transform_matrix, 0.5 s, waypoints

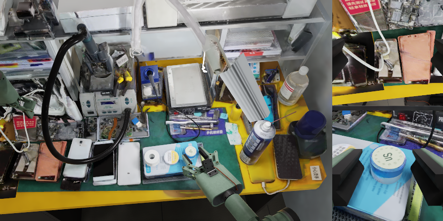R 389 -98 68, 75 49 -44, 54 -84 0, 47. L 415 453 177, 2 0 -100, 4 -100 0, 75. Camera 12 -50 941, 52 6 -85, 11 -99 0
right matrix: 0.376 0.542 0.752 0.389 0.238 -0.841 0.487 -0.098 0.896 -0.004 -0.445 0.068; gripper: 0.047
left matrix: 0.999 0.037 0.018 0.415 0.037 -0.999 -0.001 0.453 0.018 0.001 -1.000 0.177; gripper: 0.075

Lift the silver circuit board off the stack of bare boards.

right matrix: 0.363 0.564 0.742 0.391 0.239 -0.826 0.511 -0.092 0.901 -0.008 -0.435 0.097; gripper: 0.075
left matrix: 0.999 0.037 0.019 0.415 0.037 -0.999 -0.002 0.453 0.019 0.002 -1.000 0.177
